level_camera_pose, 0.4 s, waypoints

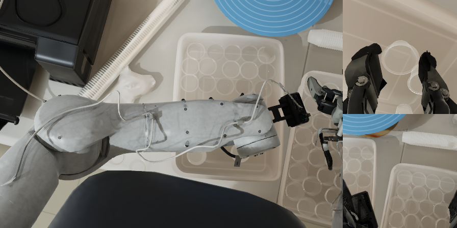R 332 805 210, 4 58 81, 100 0 -5, 120. L 188 992 127, 19 98 7, 32 0 -95, 43. Camera 1029, 0 98 17, 100 0 0
R583701303504558581600500495120 L547748282519598507532500405043

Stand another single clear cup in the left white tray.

L545744282520598506532499405043
